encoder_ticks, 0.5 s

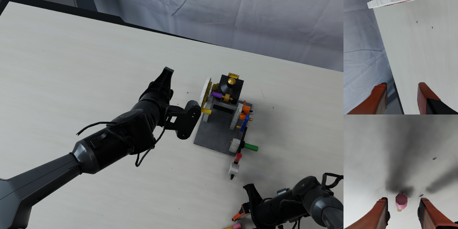R joints 3 110 -44 39 55 32, 207 -177 22, -29 47 -83, -87 -49 3, 33. L joints -32 100 -79 39 44 43, 418 83 219, 71 2 -70, -68 24 -69, 31. Camera 68 -32 895, 41 10 -91, 25 -97 0
2085,3302,1546,2488,2674,2416,33,1686,3189,1152,2493,2552,2539,31

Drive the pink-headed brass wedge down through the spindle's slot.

2090,3308,1552,2497,2654,2400,32,1686,3189,1152,2493,2554,2539,32
